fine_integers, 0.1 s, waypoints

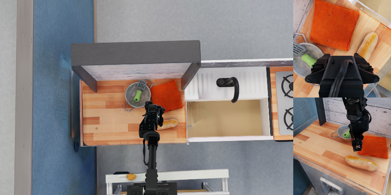R 307 -30 55, 13 -8 -99, -85 -52 -7, 50. Camera 255 -2 1156, 10 0 -100, -2 -100 0
30715,-3017,5490,27248,-15305,2349,5015

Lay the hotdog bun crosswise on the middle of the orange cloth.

28609,-5183,5569,25934,-17702,1520,5068
